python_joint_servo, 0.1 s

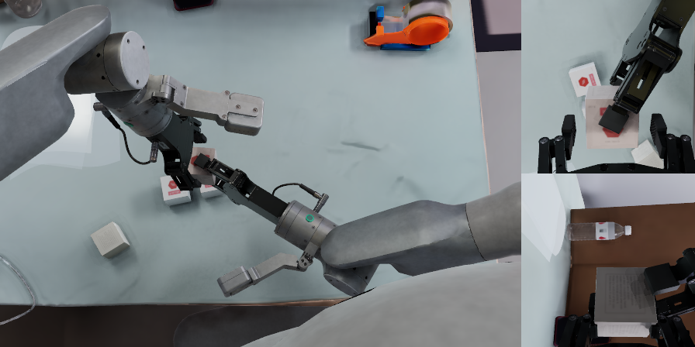R joints 48 29 -115 -95 -18 34 -42, 377 78 196, 70 71 -5, 8 -1 100, 38. L joints -91 35 110 -90 -33 29 -63, 387 92 225, -16 -25 -96, -96 28 9, 63. Camera 137 48 985, 27 -6 -96, -21 -98 0
right.servo_j([0.832, 0.499, -2.008, -1.650, -0.315, 0.601, -0.734])
right.gripper.move(0.038)
left.servo_j([-1.588, 0.606, 1.915, -1.571, -0.576, 0.510, -1.107])
left.gripper.move(0.063)

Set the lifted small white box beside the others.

right.gripper.move(0.000)
left.servo_j([-1.593, 0.594, 1.943, -1.567, -0.589, 0.503, -1.081])
